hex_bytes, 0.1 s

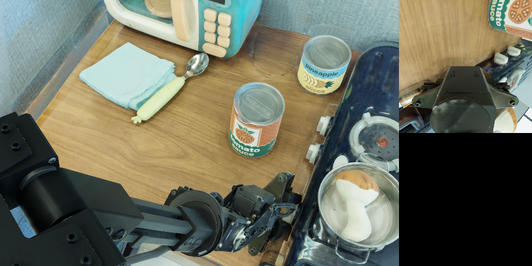R 104 566 240, 49 76 42, 34 -62 71, 26. Camera 594, 0 85 53, 100 0 0

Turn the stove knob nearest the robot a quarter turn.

8047F980476F805829FFF
